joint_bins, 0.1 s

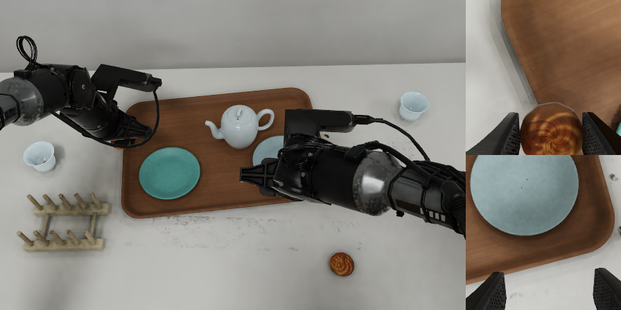R joints 43 106 -66 -36 43 75, 340 -97 105, 44 -9 -89, -12 -99 4, 55. L joints -10 122 -85 -2 37 8, 475 212 53, 31 -9 -95, -30 -96 0, 38. Camera 11 -3 672, 56 1 -83, -1 -100 -2

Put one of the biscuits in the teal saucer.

125 122 138 136 125 119 142 122 124 137 129 123 127 85
